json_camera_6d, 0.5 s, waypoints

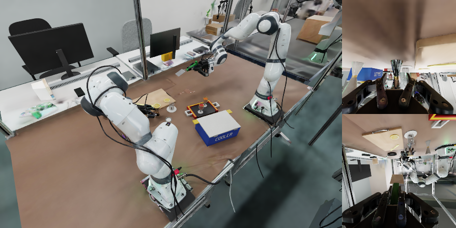R 150 -376 1372, -89 32 -33, 46 56 -69, 20. L -111 -17 1323, 86 10 50, -32 -65 69, 62. Camera 964, 0 -72 -70
{"right": {"position": [0.150, -0.376, 1.372], "rotation": [0.037, 0.760, 0.649, 0.456, 0.565, -0.688], "gripper": 0.020}, "left": {"position": [-0.111, -0.017, 1.323], "rotation": [-0.396, 0.754, 0.525, -0.324, -0.649, 0.689], "gripper": 0.062}}

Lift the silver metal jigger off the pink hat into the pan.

{"right": {"position": [0.150, -0.376, 1.372], "rotation": [0.031, 0.761, 0.648, 0.457, 0.565, -0.687], "gripper": 0.000}, "left": {"position": [-0.110, -0.021, 1.320], "rotation": [-0.391, 0.743, 0.543, -0.326, -0.663, 0.674], "gripper": 0.062}}
